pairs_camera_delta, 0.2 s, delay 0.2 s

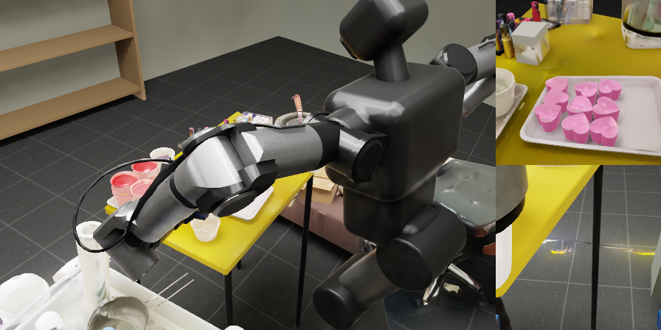R 348 -73 1537, -81 11 57, 45 -50 74, 89. L -145 73 1105, 30 -32 90, 95 17 -25, 99. Camera 843, 0 -83 -56

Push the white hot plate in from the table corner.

R: position x=-29 y=+15 z=+20 rotation rx=+3.5 ry=+1.7 rz=+9.3 grip=+1 | L: position x=+0 y=+0 z=+0 grip=+1
